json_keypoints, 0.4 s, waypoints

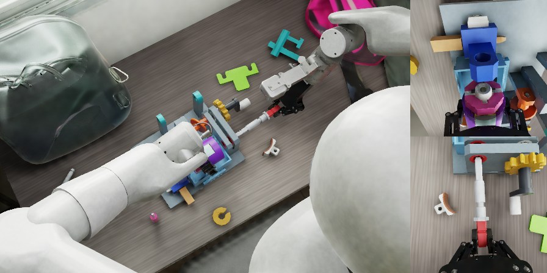R 356 -185 74, 0 51 -86, 100 6 4, 14. L 341 30 89, 8 -27 -96, 100 5 6, 60. Camera 52 198 1220, 27 -16 -95, -51 -86 0
{"right": {"points": [355.5, -246.0, 177.1, 338.9, -186.1, 73.0, 372.4, -183.9, 74.4]}, "left": {"points": [331.7, 61.8, 204.3, 380.5, 31.8, 91.6, 301.1, 27.5, 86.5]}}

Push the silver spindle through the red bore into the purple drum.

{"right": {"points": [353.9, -232.3, 176.7, 344.2, -172.3, 72.8, 364.1, -171.0, 73.5]}, "left": {"points": [332.6, 62.1, 189.0, 361.5, 31.1, 75.0, 322.7, 29.0, 72.4]}}
